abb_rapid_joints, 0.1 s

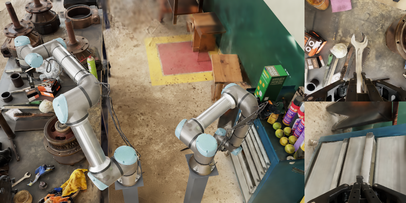R joints 31 -6 105 -70 102 -84, 347 -640 277, 27 -83 -48, 16 -46 88, 0. L joints 122 -63 58 -87 -82 -72, 497 727 991, -4 13 -99, -97 -24 1, 13. Camera -790 202 2138, 67 -10 -73, -15 -99 0
T_ROB_R: MoveAbsJ [31.2,-6.0,104.9,-69.6,101.5,-83.7], vmax, fine, tool0;
T_ROB_R: g_MoveTo 0.0;
T_ROB_L: MoveAbsJ [121.7,-63.3,58.3,-86.9,-82.3,-71.5], vmax, fine, tool0;
T_ROB_L: g_MoveTo 12.9;

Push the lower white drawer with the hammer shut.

T_ROB_R: MoveAbsJ [30.7,-6.2,104.6,-69.5,101.3,-84.0], vmax, fine, tool0;
T_ROB_L: g_MoveTo 0.0;
